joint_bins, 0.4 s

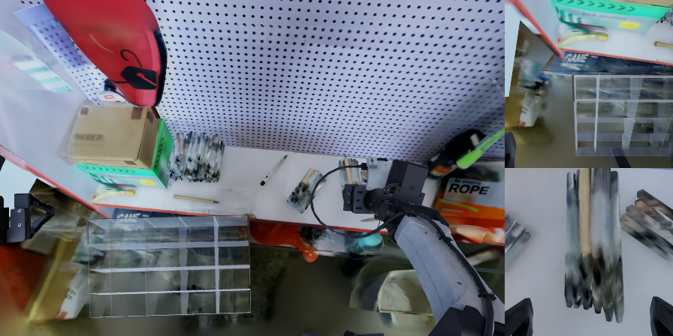R joints -20 88 51 -19 -8 -13, 362 -333 80, 57 -5 -82, -8 -100 1, 80. L joints 34 84 103 -87 15 31, 266 358 297, 45 -1 -89, 0 -100 1, 98. Camera 108 -30 706, 48 -2 -88, -5 -100 0

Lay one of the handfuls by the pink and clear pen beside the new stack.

139 127 125 133 149 128 207 128 128 128 128 128 128 255
